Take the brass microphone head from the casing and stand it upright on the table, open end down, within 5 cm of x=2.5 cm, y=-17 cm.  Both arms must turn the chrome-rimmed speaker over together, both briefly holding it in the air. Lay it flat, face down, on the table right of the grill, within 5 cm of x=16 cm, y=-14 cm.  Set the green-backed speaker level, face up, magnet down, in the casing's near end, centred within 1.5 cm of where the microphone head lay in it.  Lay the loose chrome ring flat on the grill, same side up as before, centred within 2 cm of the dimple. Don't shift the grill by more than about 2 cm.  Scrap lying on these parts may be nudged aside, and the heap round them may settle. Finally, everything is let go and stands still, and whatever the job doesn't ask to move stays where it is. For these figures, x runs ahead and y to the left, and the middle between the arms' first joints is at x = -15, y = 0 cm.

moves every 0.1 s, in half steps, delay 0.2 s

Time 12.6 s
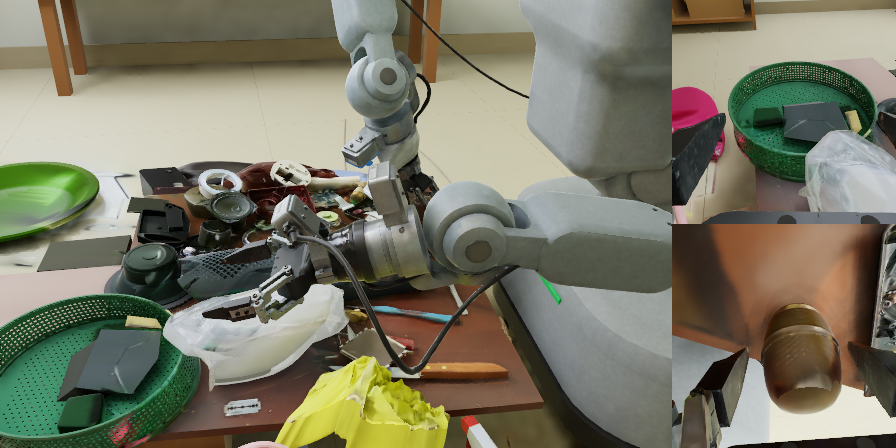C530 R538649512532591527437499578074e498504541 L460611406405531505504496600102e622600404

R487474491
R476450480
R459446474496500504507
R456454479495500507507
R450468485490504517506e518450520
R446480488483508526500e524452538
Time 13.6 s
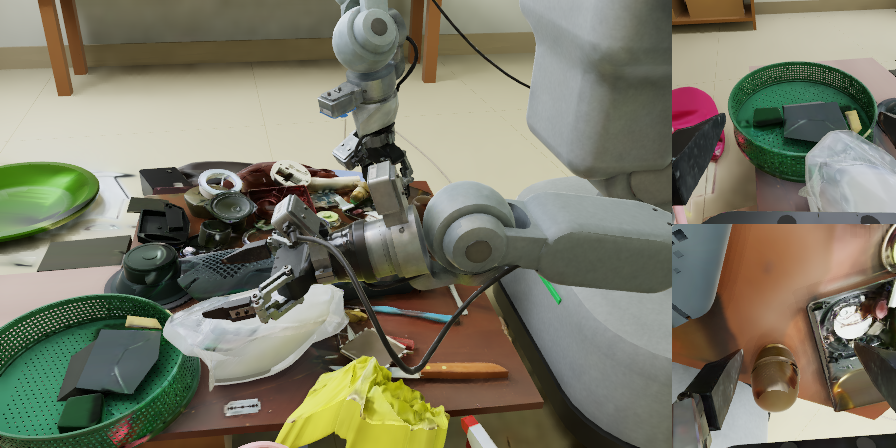C530 R519637507513598514442497581082e505489550 L460611406405531505504496600102e622600404

R445490496481510526500
R443490496481510528500
R472494499490506515500
R478496500491504511506
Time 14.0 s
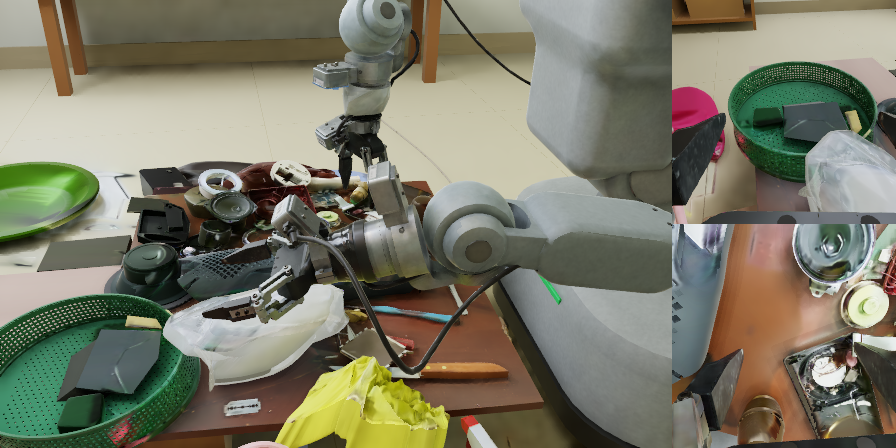C530 R505635505492600499448497585082e510488562 L460611406405531505504496600102e622600404

R463494496488504517506
R466494500488506517500
R486498497493504509500
R490498499495504507500
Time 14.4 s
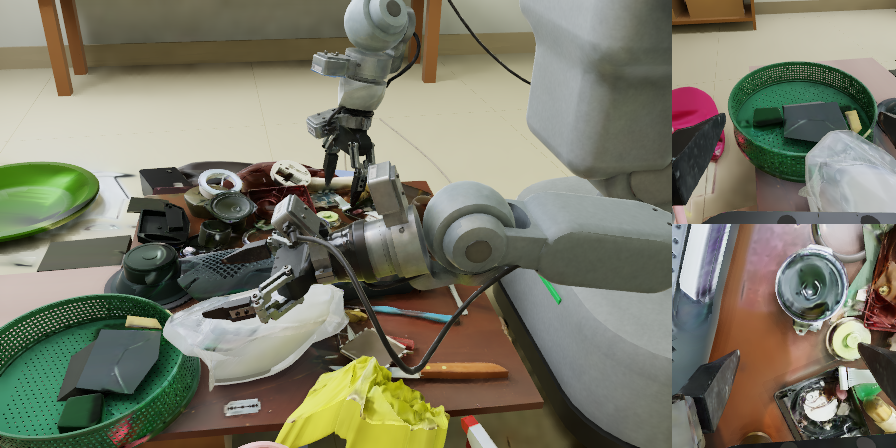C530 R498634505480598492451497587087e514489568 L460611406405531505504496600102e622600404

R484498498493502509500
R486500499495504509500
R490500499495504507500
R490498499494502505500e510512517
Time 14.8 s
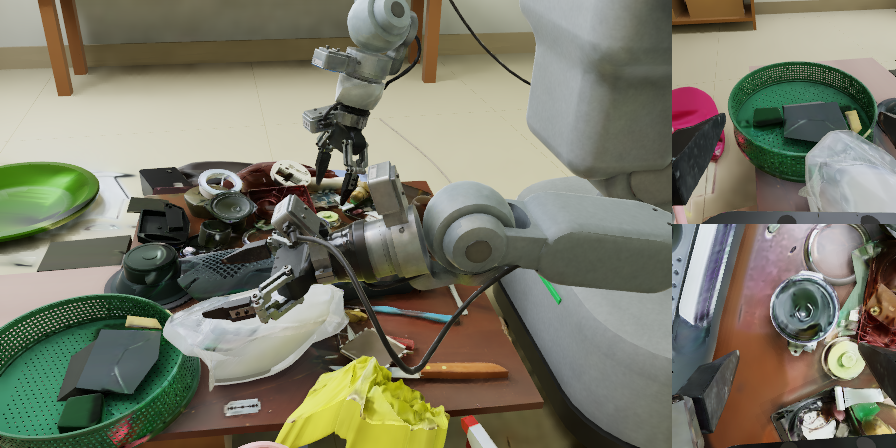C530 R494633505473595488453498588087e516490572 L460611406405531505504496600102e622600404

R488498501496502504500
R486498497495502507500
R488498497495502507500
hold
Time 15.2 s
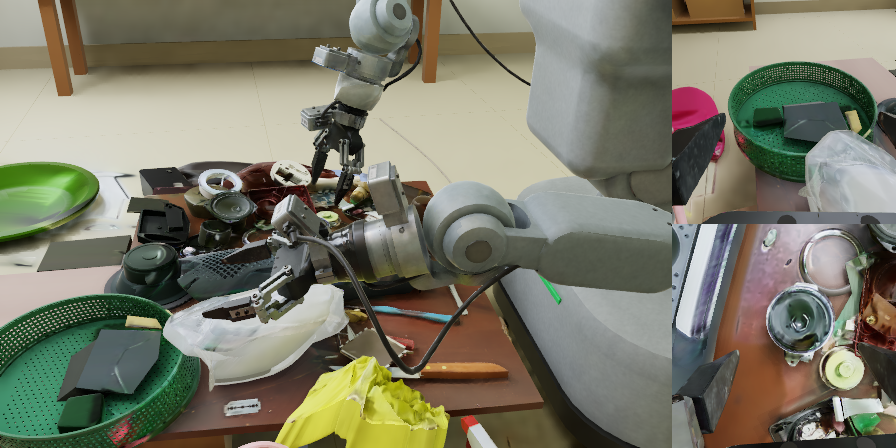C530 R491633504469594485454499589087e517492574 L460611406405531505504496600102e622600404

hold
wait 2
R494526499
R486552497
R480562500 Le502492464
